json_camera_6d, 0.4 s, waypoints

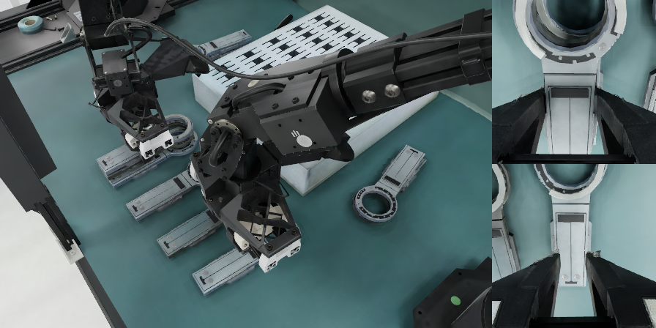R -6 91 506, 1 64 77, 56 64 -53, 17. L -163 -23 647, 1 63 77, 62 61 -50, 32. Camera 510, -1 -64 -77
{"right": {"position": [-0.006, 0.091, 0.506], "rotation": [0.829, -0.434, 0.353, 0.559, 0.637, -0.530], "gripper": 0.017}, "left": {"position": [-0.163, -0.023, 0.647], "rotation": [0.788, -0.481, 0.384, 0.615, 0.607, -0.503], "gripper": 0.032}}

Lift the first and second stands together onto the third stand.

{"right": {"position": [-0.006, 0.091, 0.506], "rotation": [0.828, -0.435, 0.354, 0.561, 0.636, -0.530], "gripper": 0.050}, "left": {"position": [-0.163, -0.023, 0.646], "rotation": [0.790, -0.479, 0.383, 0.613, 0.605, -0.509], "gripper": 0.045}}
